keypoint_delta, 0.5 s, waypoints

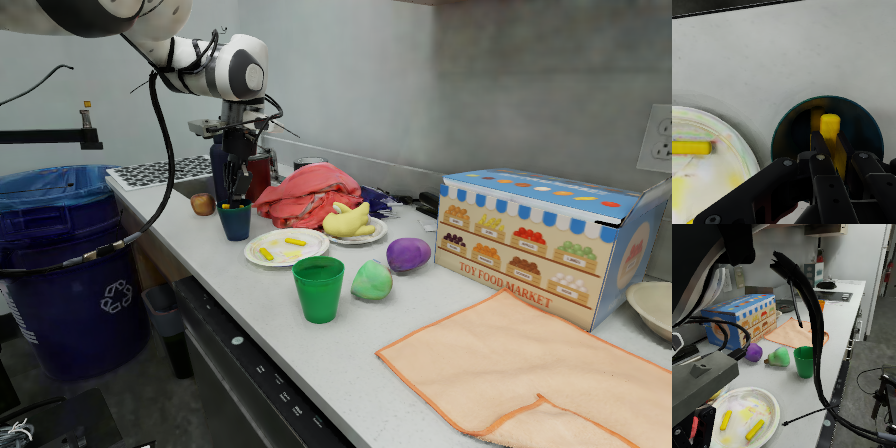R -238 268 806, -19 97 -12, -52 1 85, 12. Camera 351, -1 37 93, 100 2 0

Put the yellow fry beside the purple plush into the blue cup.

R500520496496501513509501492
